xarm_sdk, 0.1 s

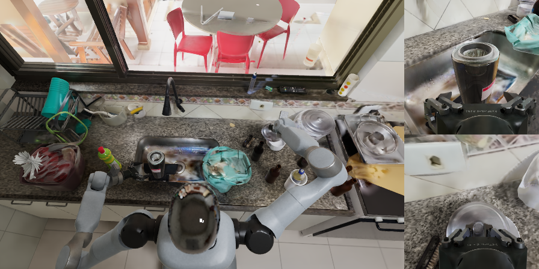R 660 -441 140, 51 -12 -85, -24 -97 0, 21. L 389 337 68, 54 -61 -59, -72 -69 6, 101. Camera -121 -31 1287, 53 3 -85, 5 -100 -1
right.set_servo_cartesian([659.9, -441.1, 139.7, -179.8, -32.0, -13.8])
right.set_gripper_position(177)
left.set_servo_cartesian([388.6, 337.5, 68.5, 174.1, -53.9, -41.2])
left.set_gripper_position(845)

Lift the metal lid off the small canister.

right.set_servo_cartesian([669.0, -412.1, 142.7, -180.4, -32.1, -12.2])
right.set_gripper_position(39)
left.set_servo_cartesian([388.6, 337.5, 68.7, 174.1, -53.9, -41.2])
left.set_gripper_position(850)
